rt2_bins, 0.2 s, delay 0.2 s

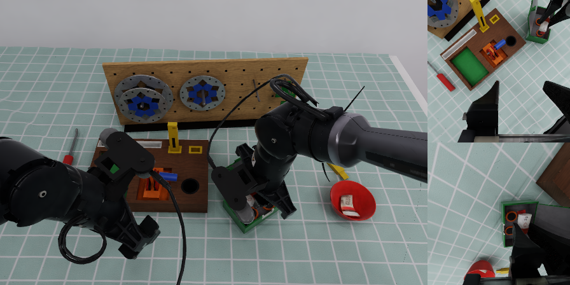R 311 -60 48, 7 6 -100, 85 52 9, 21. L 235 144 124, 30 -25 -92, -65 -76 -1, 87. Camera 34 32 551, 63 -2 -78, 0 -100 3

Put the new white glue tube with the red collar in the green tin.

0 128 128 128 128 128 128 207 128 128 128 128 128 128 30
